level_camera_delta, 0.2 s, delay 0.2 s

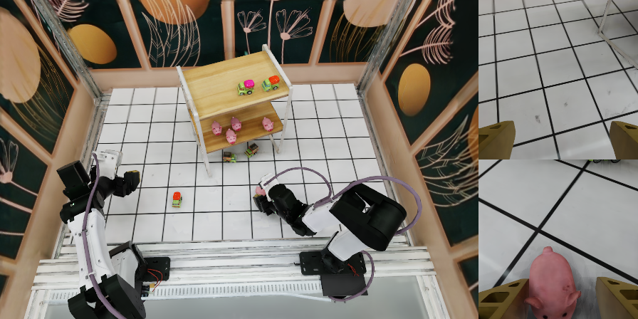R 85 951 425, -40 61 68, 85 -3 53, 46. L -357 794 428, 20 58 79, 97 -2 -23, 67. Camera 967, 0 86 51, 100 0 0

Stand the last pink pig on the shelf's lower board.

R488498502503496506499 L500500500500500500501
